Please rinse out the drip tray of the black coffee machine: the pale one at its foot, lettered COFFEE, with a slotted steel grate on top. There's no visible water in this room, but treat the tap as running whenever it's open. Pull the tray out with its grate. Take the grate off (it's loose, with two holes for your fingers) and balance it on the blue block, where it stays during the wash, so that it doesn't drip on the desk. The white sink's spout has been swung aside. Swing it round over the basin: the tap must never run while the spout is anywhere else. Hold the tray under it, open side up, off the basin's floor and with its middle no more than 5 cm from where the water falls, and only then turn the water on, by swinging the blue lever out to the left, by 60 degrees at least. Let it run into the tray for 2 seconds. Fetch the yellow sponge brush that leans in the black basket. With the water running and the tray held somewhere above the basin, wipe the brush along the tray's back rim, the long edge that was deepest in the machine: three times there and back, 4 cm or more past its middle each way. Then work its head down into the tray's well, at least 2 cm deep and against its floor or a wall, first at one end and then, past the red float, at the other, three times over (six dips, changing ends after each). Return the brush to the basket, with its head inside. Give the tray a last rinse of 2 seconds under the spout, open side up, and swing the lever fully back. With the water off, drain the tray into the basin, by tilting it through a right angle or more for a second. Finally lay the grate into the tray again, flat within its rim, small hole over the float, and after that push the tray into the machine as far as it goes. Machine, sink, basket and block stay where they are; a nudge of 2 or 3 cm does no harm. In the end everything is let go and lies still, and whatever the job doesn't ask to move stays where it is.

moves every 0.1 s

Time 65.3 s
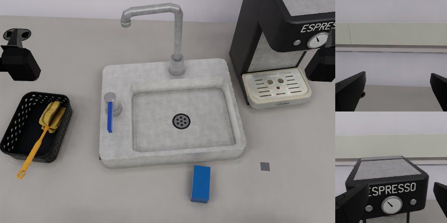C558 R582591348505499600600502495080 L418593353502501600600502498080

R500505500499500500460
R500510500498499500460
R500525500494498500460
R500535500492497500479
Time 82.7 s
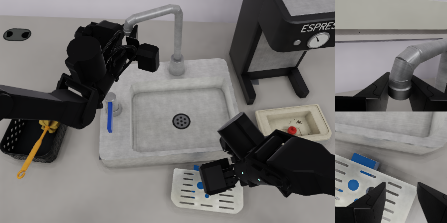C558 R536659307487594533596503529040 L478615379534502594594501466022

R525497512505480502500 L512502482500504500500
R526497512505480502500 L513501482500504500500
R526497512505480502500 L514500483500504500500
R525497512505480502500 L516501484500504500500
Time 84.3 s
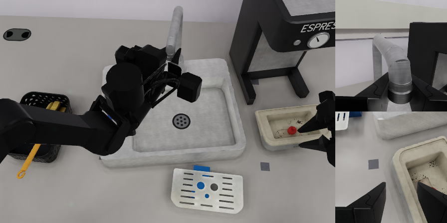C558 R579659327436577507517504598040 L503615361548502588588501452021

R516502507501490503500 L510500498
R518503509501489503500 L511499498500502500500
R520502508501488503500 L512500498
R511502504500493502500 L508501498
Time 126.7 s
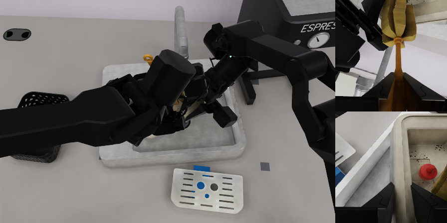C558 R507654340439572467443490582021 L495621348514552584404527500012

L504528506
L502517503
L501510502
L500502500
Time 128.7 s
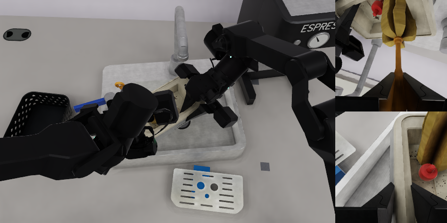C558 R507654340439572467443490582021 L482626339514552584404527500012

L512462505
L520460511
L527476517
L529496520
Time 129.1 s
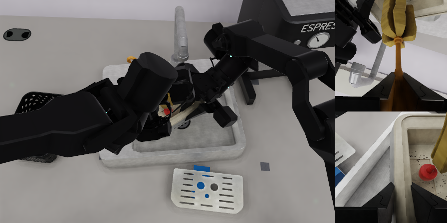C558 R507653340439572467443490582021 L490615343515552584404527500012

L520505516
L513514511
L510526510
L507526508
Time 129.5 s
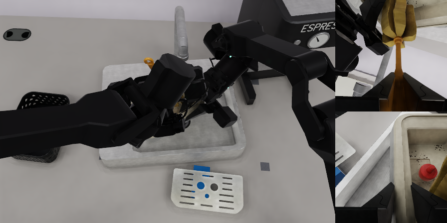C558 R507654340439572467443490582021 L495623348514552584404527500012

L504519505
L502517502
L500512501
L500505501
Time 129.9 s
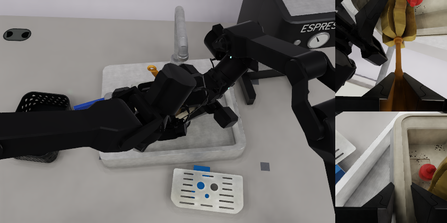C558 R508655340440573467443491582021 L496628349515551585404528500012

R499498500 L499479497
L498457494
L489452488
L480459483
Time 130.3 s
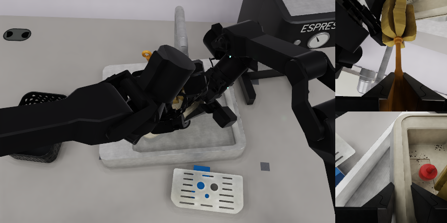C558 R507654340439572467443490582021 L494614346515552584404527500012

L485480488
L495493496
hold
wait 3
L497499500499498499490
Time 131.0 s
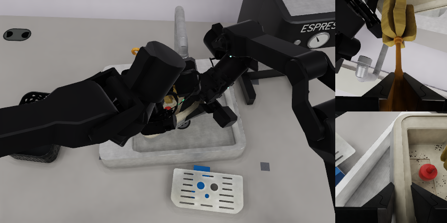C558 R507654340439572467443490582021 L491611343514552584404527500012

L493499501499497497490
L486497502497495492490
L481497502496493489490
L472500502495490486490
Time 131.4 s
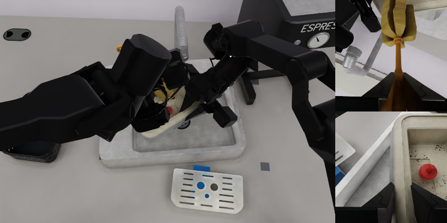C558 R507654340439572467443490582021 L485610344513554583408537490012

L467504501495489484490
L464508501494489484490
L464510501494490485490
L474507500496493489490
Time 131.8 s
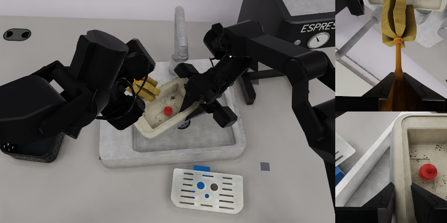C558 R507654340439572467443490582021 L471613345512558580420554473012

L475508499496493490490
L471509499496491487490
L475508500497492490490
L476508499496492489490
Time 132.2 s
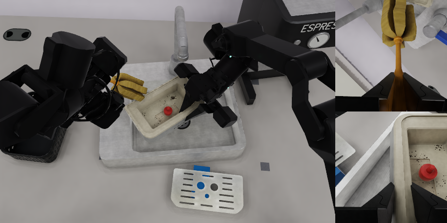C558 R507654340439572467443490582021 L461616345512560579432563462012

L471508498495490487490
L465510497494487484490
L466510496495487484490
L467510496495487484490
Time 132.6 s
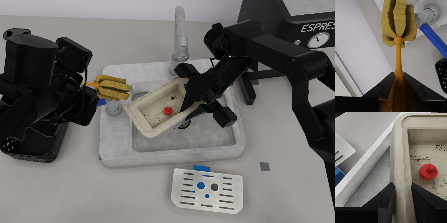C558 R507654340439572467443490582021 L447620344511564576454571447012

L467510496494487485490
L469509495494487485490
L470510495494487485490
L472511494495486485490
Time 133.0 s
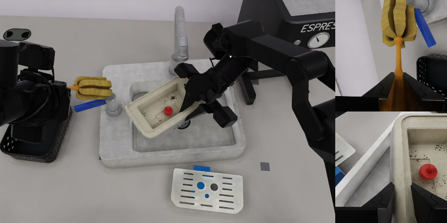C558 R507654340439572467443490582021 L434624342510568572481573434012

L473510494495486485490
R500500500 L475511492495486486490
R502500500 L476510493495486486490
R503500501500501500490 L476511492494485486490
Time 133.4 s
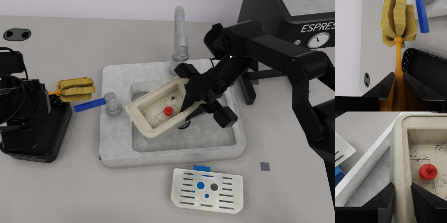C558 R507654340439572467443490582021 L424628340509572569509569428012

R502500501500502500490 L475511492494485485490
R502499502499503500490 L478511493495485486490
R503500503499503499490 L480512493495485486490
R504500502498503499490 L483514492495485487490
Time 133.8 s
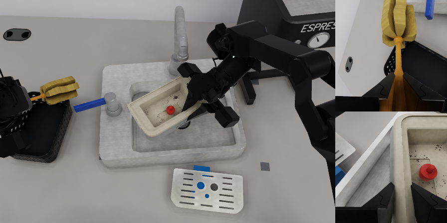C558 R508654340439572468446491584021 L415633337509575565537559428012

R504499503499503499490 L485515492495485487490
R505500503499504499490 L488516492495484487490
R505501503498504499490 L488516493495484487490
R505500503498504499490 L488516493495484487490
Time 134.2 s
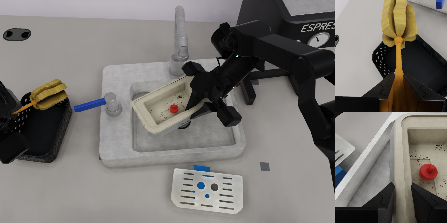C558 R510654341438572469450494587021 L410639334508578561562544435012

R505499503498504499490 L489516493495484487490
R505500503498504499490 L493515493495484488490
R505500503498504499490 L496515494495484488490
R505500503498504499490 L502514494495483488490
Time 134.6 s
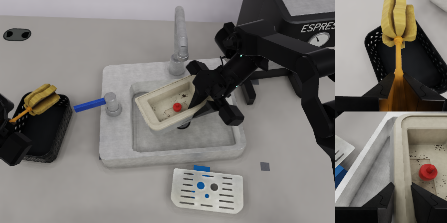C558 R512654342438572470455498589021 L407645331508581557581528449012

R505500503499504499490 L506515494495483489490
R505500503499504500490 L509514495495483489490
R505500503499504499490 L509514495495483489490
R505500503498504499490 L508516496496484490490
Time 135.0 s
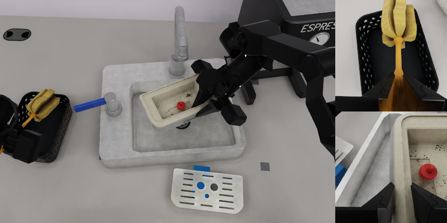C558 R514654343437573472460500592021 L410651329508584553594512468012

R504499503498504499490 L507520496496484490490
R504500502498503499490 L505520498497488493490
R503499502 L502518499497493495490
R502499502500502500490 L501515499498496497490
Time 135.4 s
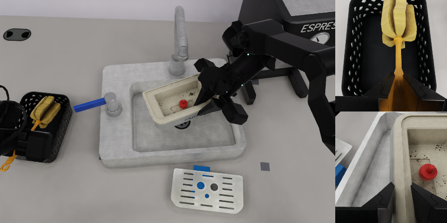C558 R516654344437573473463502593021 L412658328507586550598502482012

R501499502 L500510500499497498490
L501508500
R501499501 L500507500500498500490
R501500501499501500490 L500507500
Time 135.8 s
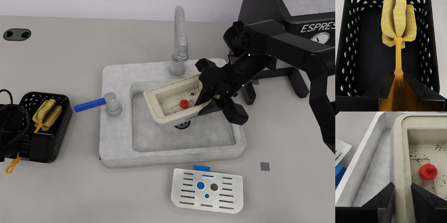C558 R516654344437573474465503593021 L412662328507586550599500485012

L500506500
R501499501 L500506500500499499490
L500504500
L500503500
